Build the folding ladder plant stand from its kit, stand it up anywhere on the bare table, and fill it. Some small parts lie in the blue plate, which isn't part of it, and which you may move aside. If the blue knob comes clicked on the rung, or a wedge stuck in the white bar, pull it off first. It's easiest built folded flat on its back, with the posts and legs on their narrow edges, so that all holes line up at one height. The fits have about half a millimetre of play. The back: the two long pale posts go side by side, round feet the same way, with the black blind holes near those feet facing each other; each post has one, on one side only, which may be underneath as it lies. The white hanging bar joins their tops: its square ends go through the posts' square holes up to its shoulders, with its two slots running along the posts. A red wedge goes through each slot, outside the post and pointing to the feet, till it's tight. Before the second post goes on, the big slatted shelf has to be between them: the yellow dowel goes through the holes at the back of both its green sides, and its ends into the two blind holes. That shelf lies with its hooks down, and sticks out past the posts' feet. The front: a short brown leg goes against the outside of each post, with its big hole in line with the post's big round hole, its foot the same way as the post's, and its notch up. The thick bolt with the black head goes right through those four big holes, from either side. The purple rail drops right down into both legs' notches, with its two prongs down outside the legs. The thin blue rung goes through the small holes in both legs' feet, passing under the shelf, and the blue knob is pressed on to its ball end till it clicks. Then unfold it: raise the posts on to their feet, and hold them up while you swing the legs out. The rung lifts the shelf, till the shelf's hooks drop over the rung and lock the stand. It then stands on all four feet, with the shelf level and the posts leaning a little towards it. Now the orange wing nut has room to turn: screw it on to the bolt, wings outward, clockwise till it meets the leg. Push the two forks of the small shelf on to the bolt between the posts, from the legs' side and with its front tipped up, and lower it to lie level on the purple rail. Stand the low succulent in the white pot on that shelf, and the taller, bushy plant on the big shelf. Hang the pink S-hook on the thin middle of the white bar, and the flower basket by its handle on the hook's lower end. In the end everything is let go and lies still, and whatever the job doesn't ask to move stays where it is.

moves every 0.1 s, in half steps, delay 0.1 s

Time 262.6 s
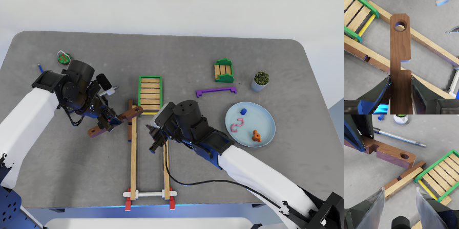C561 R499662335439559552556486581036 L475665336554584506550474417024

R491494505538484482500 L503498497
R492494504538482482500 L503498497
R490494502538482482500 L503498497
R490494502539482481500 L503498497
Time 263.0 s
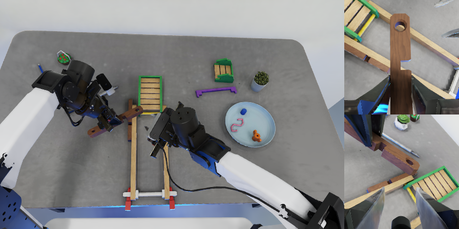C561 R498662335439554558544461581036 L475665335554584506550474417024

R490494502539482481500 L503498497
R490494502538484482500
R490492502540484484500
R490492502540482484500
